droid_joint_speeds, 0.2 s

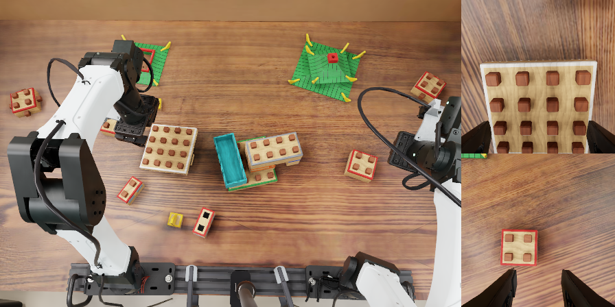R joints -19 64 58 -56 0 0, 253 -336 187, 45 -15 -88, -33 -94 -1, 31. L joints -3 107 83 -68 2 -80, 333 232 98, -4 -4 -100, 98 -20 -3, 66. Camera -7 14 837, 36 2 -93, 2 -100 -1

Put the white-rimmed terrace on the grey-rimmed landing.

[0.00, 0.00, 0.00, 0.00, 0.00, 0.00, 0.67, 0.02, -0.01, -0.05, 0.03, -0.01, 0.00, 0.29]
